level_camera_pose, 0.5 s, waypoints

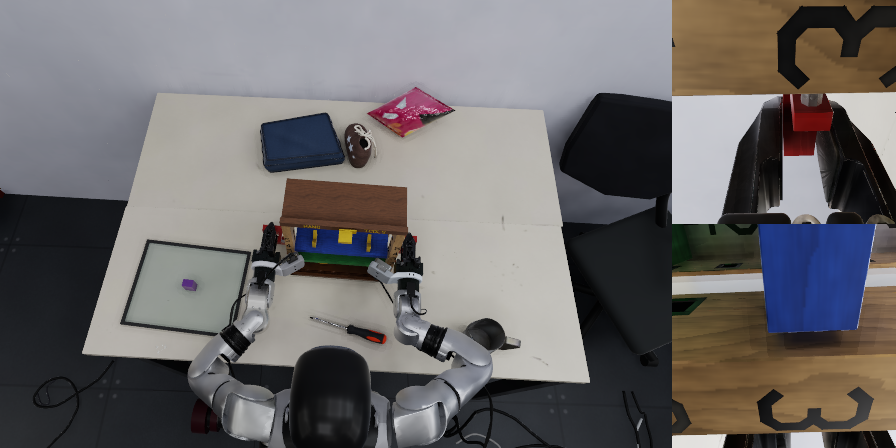R 186 959 403, 8 0 100, 0 -100 0, 16. L -134 960 427, 9 1 100, 0 100 -1, 16. Camera 1096, 2 91 42, 100 -2 0
R546740351508500600500400500016 L467740357509501600500600499016

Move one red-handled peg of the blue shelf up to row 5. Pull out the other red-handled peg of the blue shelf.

R546740351508500600500400500000 L462740357508501600500600499011
